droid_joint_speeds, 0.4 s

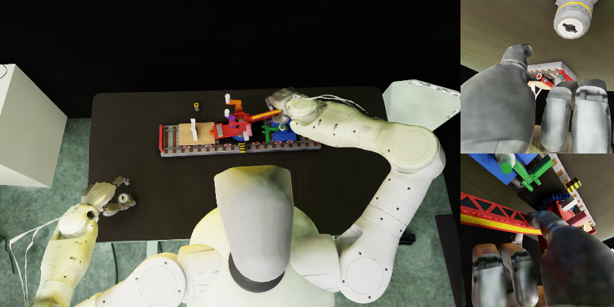R joints 118 -35 -44 96 -68 0 -22, 516 -116 184, 3 17 -98, -100 -7 -4, 13, tips -28 -86 195, -26 -105 196, -15 -76 99, 4 -80 92, 22 -87 79. L joints 105 -115 -42 109 -107 -7 18, 283 411 114, 13 -39 -91, 99 9 10, 55, tips -41 73 198, -39 139 197, -12 79 97, 5 80 91, 24 86 80. Camera 3 52 1301, 32 -1 -95, -7 -100 -1

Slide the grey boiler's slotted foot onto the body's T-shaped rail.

[0.00, 0.00, 0.00, 0.00, 0.00, 0.00, 0.00, 0.96, 0.000, 0.000, 0.000, 0.000, 0.000, 0.000, 0.000, 0.000, 0.000, 0.000, 0.000, 0.000, 0.000, 0.000, 0.000, -0.21, 0.05, 0.03, -0.10, 0.22, -0.16, -0.03, 0.39, 0.000, 0.000, 0.000, 0.000, 0.000, 0.000, 0.000, 0.000, 0.000, 0.000, 0.000, 0.000, 0.000, 0.000, 0.000]
